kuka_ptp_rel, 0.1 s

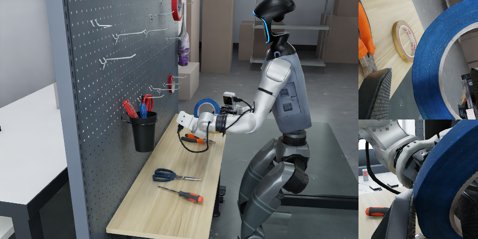R joints -8 -5 7 15 16 -31 63, 214 3 182, 39 90 20, 92 -40 -2, 24. L joints -39 23 -1 20 -44 64 -50, 281 23 153, 22 -95 -21, -36 -28 89, 46. Camera 45 1294 664, 23 -90 -36, -97 -24 0

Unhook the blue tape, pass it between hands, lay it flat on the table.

R: GRIP(0.2)
L: PTP_REL {A1 0.05, A2 -0.62, A3 -0.11, A4 -0.03, A5 0.13, A6 -0.24, A7 0.46}
L: GRIP(44.8)
